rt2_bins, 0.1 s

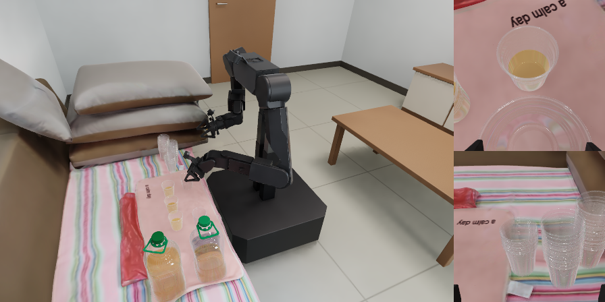R 342 -159 216, 97 0 -26, 0 -100 0, 84. L 482 98 140, 65 -34 -68, -45 -89 2, 59. Base. Camera 672 1168 1018, -28 -78 -56, -94 34 0

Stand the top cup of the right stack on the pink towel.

0 128 128 128 128 128 128 39 127 141 122 128 129 134 109 128 128 128
